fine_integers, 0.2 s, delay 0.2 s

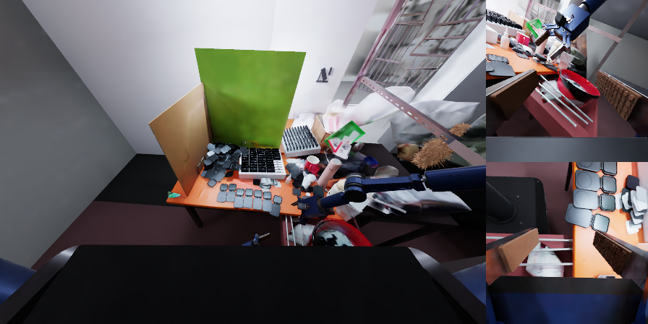R 329 -271 110, 17 40 -90, 98 -15 12, 75. L 185 -147 122, 37 -93 0, -81 -33 48, 75. Base. Camera 21 -1 843, 68 1 -73, 1 -100 0
32864,-27099,10995,-21624,-19084,-6028,7504,18526,-14652,12200,15914,-5646,11197,7524,0,0,0

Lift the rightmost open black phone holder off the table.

32882,-27098,11016,-21626,-19076,-6026,7504,18526,-14653,12201,15914,-5646,11197,7526,1931,-631,94
